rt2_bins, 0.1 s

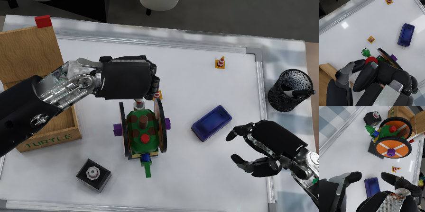R 361 -115 182, 7 69 -72, 73 45 51, 33, tips 16 18 147, -2 72 142, -6 41 89, -15 37 86, -37 37 81. L 450 89 278, 38 -20 -90, -48 -88 -1, 18, tips 40 25 134, 55 67 123, 45 47 85, 53 47 79, 68 35 63. Camera 133 65 881, 39 -3 -92, 12 -99 8

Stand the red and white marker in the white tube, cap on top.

0 128 128 128 128 128 128 156 128 128 128 128 128 128 128 128 128 128 128 128 128 128 128 128 127 124 129 125 128 255 128 128 128 128 128 128 128 128 128 128 128 128 128 128 128
